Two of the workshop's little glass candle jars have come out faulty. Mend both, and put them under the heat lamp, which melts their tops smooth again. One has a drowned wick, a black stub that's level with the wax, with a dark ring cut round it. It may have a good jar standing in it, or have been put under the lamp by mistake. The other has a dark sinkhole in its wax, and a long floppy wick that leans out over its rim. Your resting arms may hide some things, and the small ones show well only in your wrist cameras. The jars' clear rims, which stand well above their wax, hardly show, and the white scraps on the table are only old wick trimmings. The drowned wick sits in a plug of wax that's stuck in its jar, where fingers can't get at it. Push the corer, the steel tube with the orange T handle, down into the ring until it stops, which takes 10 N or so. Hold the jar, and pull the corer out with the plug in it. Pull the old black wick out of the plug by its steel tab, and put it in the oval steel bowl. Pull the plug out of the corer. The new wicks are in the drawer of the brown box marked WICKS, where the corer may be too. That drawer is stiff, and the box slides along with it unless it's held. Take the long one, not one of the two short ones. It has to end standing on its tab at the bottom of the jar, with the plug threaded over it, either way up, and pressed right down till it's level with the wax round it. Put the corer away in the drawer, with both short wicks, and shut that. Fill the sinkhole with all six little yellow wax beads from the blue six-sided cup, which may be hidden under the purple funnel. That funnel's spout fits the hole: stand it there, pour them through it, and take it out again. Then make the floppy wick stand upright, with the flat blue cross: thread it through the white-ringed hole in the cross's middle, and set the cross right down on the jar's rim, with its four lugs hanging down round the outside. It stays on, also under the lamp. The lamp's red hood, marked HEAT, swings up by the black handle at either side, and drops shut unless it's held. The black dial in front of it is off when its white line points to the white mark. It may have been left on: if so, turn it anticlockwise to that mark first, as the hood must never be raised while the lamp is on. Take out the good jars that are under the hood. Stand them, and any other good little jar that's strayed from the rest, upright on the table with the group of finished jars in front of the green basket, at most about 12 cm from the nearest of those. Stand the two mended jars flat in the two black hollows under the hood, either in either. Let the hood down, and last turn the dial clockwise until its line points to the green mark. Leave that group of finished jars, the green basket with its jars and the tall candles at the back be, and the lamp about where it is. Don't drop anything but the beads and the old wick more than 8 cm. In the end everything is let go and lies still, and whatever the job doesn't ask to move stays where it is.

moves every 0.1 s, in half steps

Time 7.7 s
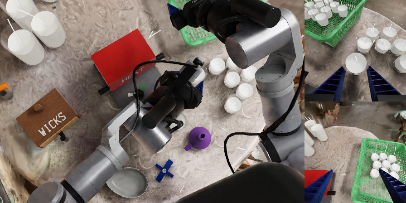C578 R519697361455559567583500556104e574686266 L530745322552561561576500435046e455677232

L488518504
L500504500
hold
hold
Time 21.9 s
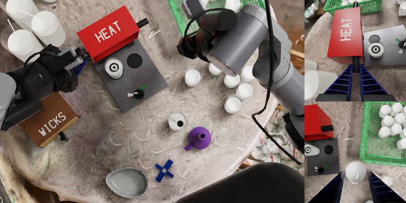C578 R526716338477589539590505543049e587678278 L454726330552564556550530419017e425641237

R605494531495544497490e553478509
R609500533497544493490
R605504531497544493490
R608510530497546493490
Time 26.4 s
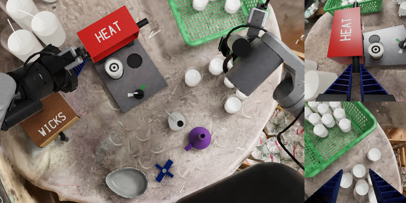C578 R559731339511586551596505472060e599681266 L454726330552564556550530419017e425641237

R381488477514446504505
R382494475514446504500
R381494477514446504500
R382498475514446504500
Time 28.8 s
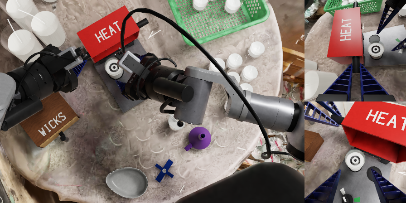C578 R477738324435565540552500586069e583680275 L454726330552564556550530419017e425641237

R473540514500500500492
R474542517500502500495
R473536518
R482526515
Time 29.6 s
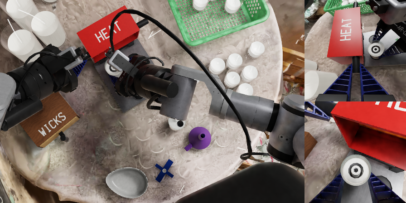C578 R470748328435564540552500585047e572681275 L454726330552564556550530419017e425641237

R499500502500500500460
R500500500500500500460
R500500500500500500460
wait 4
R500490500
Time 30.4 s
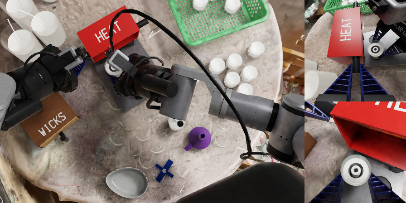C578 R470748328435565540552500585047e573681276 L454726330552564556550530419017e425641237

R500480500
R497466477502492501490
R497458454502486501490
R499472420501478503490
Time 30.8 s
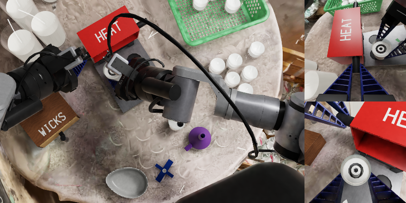C578 R470742322432564536546499589047e577680276 L454726330552564556550530419017e425641237

R500484400501472503490
R503496390500470500490
R503498390500470500490
R505506391497470501490
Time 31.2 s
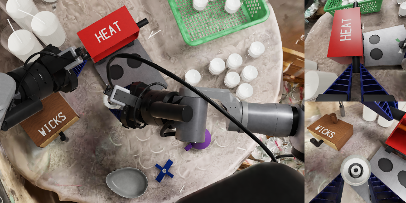C578 R470741302427564523529499596047e584680275 L454726330552564556550530419017e425641237

R507508392497470501490
R506516401500474500490
R503522406500476500490e511512478
R501522444499486502490
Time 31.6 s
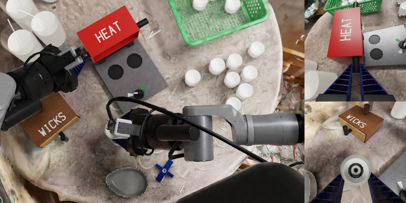C578 R471745282424565507509499600047e587681273 L454726330552564556550530419017e425641237

R500518481
R502510501
hold
hold
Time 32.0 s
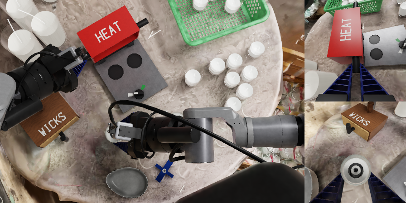C578 R471747280424564506507500600047e587682272 L454726330552564556550530419017e425641237

hold
R498504499
R498512499
R500518500
R503516499499500497490
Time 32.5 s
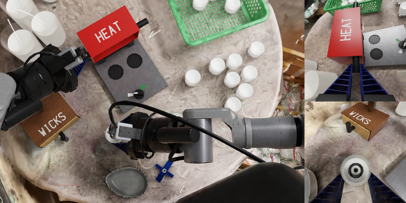C578 R471749279423564505507500600047e587682271 L454726330552564556550530419017e425641237

R502514501
R500512500
R499510502
R499508502
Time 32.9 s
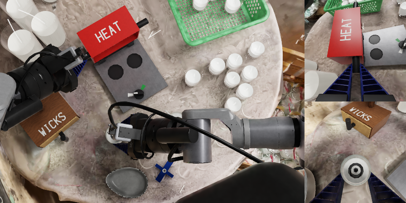C578 R471751279424565505507500600047e586683271 L454726330552564556550530419017e425641237

R500506500
R500502500
hold
hold
hold
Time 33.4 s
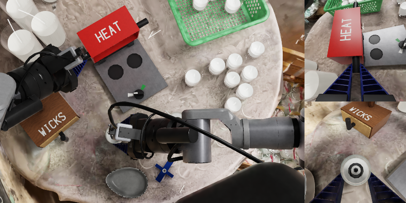C578 R471752279424564505507500600047e586683271 L454726330552564556550530419017e425641237

R502502501500500500515
R502500501500500500515
R502500501500500500513
hold
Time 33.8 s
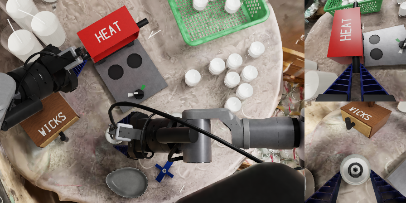C578 R471752279424564505507500600060e586683271 L454726330552564556550530419017e425641237

hold
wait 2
L506500494
L511502486
L520508470
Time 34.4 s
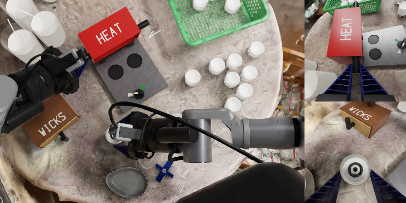C578 R471752279424564505507500600060e586683271 L455726328551564557551530419017e423640235

L528512458
L532520451
L532528451
L529536457
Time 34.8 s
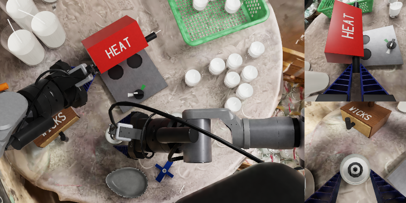C578 R471752279424564505507500600060e586683271 L460730320552564557551530419017e419640230

L526540460
L521540468
L516536477
L511536481
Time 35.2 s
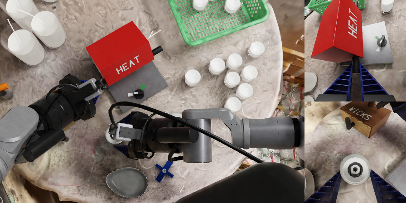C578 R471752279424564505507500600060e586683271 L464738314552564556551530419017e419645227

L509534485
L508530491
L507526492
L503518495
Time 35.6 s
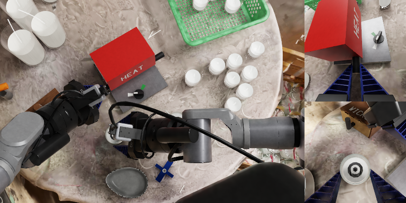C578 R471752279424564505507500600060e586683271 L465744312552565556551530419017e420650226

L502510497
L501504498
hold
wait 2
L501502498498500499522
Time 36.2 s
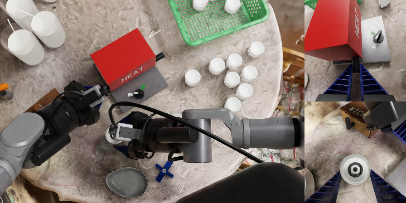C578 R471752279424564505507500600060e586683271 L465745312552564556551530419017e421651226

L501502498498500499522
L503500499500500500517
hold
hold
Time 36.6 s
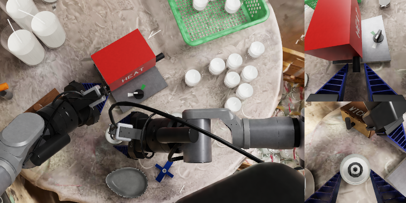C578 R471752279424564505507500600060e587682271 L465745312552565556551530419037e420650226

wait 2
R505488499 L496494495
R513476498 L490488489
R524452498 L474474477
R534432497 L467462469498500499500
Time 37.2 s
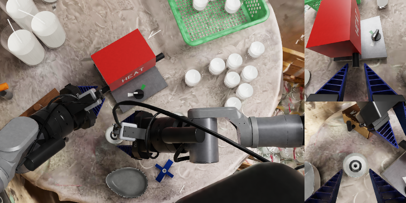C578 R475745279424565505507500600060e590681273 L462741308552565556551529419037e417646223

R507428500496498507500 L445456467485490498500
R478432501489494514500 L431454468472480497500
R434452512480492518491 L413456471469472500505
R401470517471490517492 L406466469471468501505
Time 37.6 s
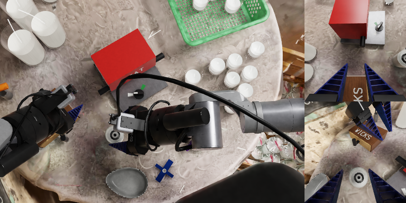C578 R470733278418558496503511599058e591676279 L449733302546572552563515424039e413631222

R401504517476500490486 L401476466476464502505
R414532518483510462490 L399480467481460500500
R421530492511504478491 L398490469484460500500
R427522489540498499500e427530454 L400496472484458500500
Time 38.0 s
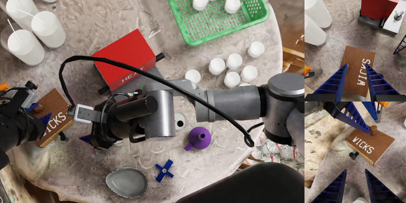C578 R449737280425566496505513599042e565673284 L425730294529581550585502447043e411621217

R461522476533494504500 L429504483488468500500
R479512476519494507500 L456508492493480500500
R494508494510498506500 L481506496496492500500
R498504492 L495504497
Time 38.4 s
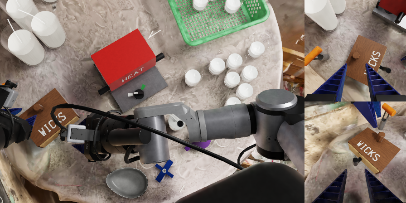C578 R444739276422563502502500600041e562678277 L417730293523584550591500459043e410621216

hold
hold
hold
R496508502 L501508503
R490514501 L503516507
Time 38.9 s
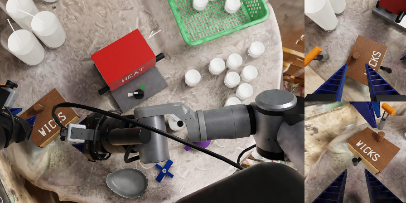C578 R444739277422563502502500600041e562678277 L417731293523584550591500458043e410621216

R477528500499502497491 L506534513497500501495
R468538499501500498491 L508548519497498501495
R467538501500500500494 L508546521e507554511
R469536505 L505540519e507552504
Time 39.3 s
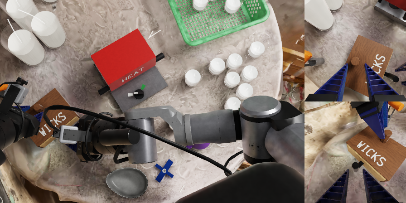C578 R437747277422563502503501600032e554678274 L419740297522585548591500458039e412630220

R477522503e462484501 L505526515
R486514503e475484506 L504516509
R495506501503498499469 L500506504502500501461
R498502499501500498469 L499502502500500500461
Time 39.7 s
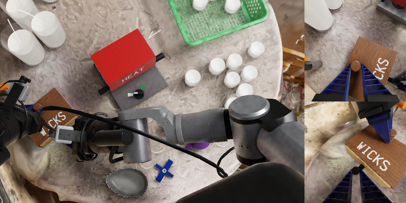C578 R435749277423563502503500600017e549676274 L420743299522584549591500459023e413634221

R498500499500500500483 L500502500500500500476
R500500500500500500485 L501502498500500500480
R500498500500500500485 L503500499500500500480
R498498499500500500485 L501500498500500500480
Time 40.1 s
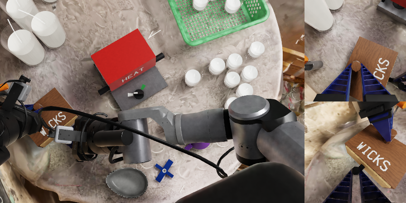C578 R435749277423563502503500600016e549676274 L419743299522584549591500459022e413634221

hold
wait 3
R504500493
R510500487
R520500475
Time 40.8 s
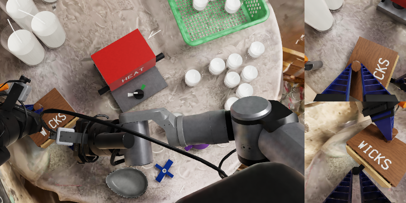C578 R436749276423564503503500600016e550676273 L420743299522584549591500459022e413634221

R528500465
R532498459
R532498459e535516496
R531500460e533512496
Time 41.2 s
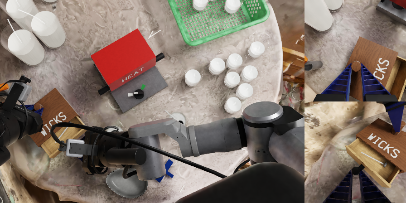C578 R443749268423564503504500600016e558681271 L420743299522584549591500458022e413634221

R531500460
R525500466
R519500472
R512500479
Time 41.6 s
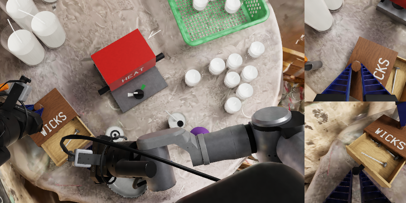C578 R447749263423563503504500600016e563683269 L420743299522584549591500458022e413634221

R508500486
R505500491
R501500494
R500500496
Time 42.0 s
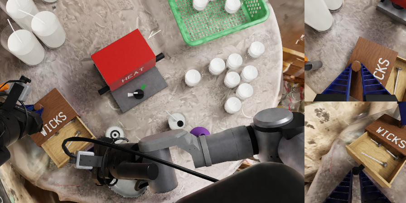C578 R448749262423563503504500600016e564684269 L420743299522584549591500458022e413634221

R500500496
R500500496
R500500496
R500500496
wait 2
R501500498500498500516 L500500500500500500518
R501500498500498500516 L500500500500500500518
R500500500500500500512 L502500501501500498514
R499500506
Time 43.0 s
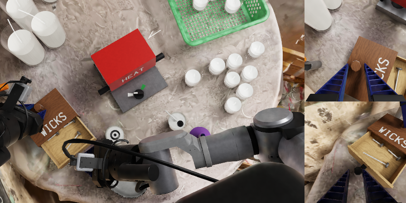C578 R448749261423563501502501600030e564684269 L420743298523584549591500458037e413634221

R500500507
R500500507
R500500507
R503492507 L497488498
